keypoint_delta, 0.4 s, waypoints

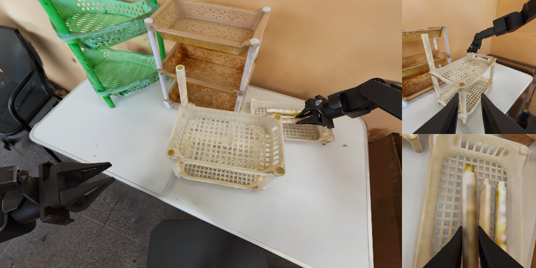R 351 533 365, -55 81 18, 1 -21 98, 18. L -179 325 103, 90 4 43, 43 0 -90, 29. Base. Camera 586, 0 87 50, 100 0 0

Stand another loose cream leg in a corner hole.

R492433518501497519491499480 L500500500502500496498500504 B500500500
